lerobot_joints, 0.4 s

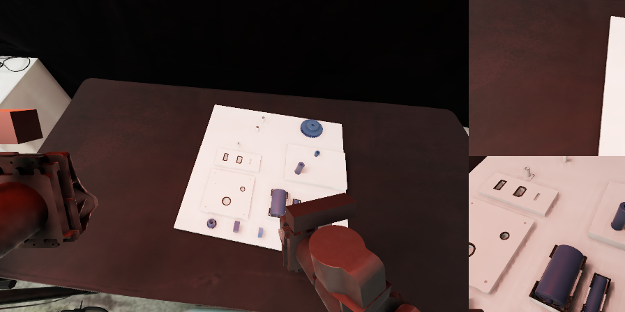R joints 33 85 40 8 14 12, 336 -74 57, 78 21 -59, 25 -97 -3, 27. L joints 0 72 71 -41 -2 -1, 335 252 213, 74 3 -67, 3 -100 -1, 25. Camera 225 38 528, 53 0 -85, 1 -100 1
{"right_j1.pos": 32.8, "right_j2.pos": 85.0, "right_j3.pos": 39.9, "right_j4.pos": 8.0, "right_j5.pos": 13.9, "right_j6.pos": 12.1, "right_grip.pos": 37, "left_j1.pos": -0.1, "left_j2.pos": 71.8, "left_j3.pos": 70.5, "left_j4.pos": -41.0, "left_j5.pos": -1.7, "left_j6.pos": -0.8, "left_grip.pos": 34}

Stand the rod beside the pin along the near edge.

{"right_j1.pos": 29.6, "right_j2.pos": 79.8, "right_j3.pos": 56.2, "right_j4.pos": -13.0, "right_j5.pos": 11.0, "right_j6.pos": 9.5, "right_grip.pos": 38, "left_j1.pos": -0.1, "left_j2.pos": 71.8, "left_j3.pos": 70.5, "left_j4.pos": -41.0, "left_j5.pos": -1.7, "left_j6.pos": -0.8, "left_grip.pos": 34}
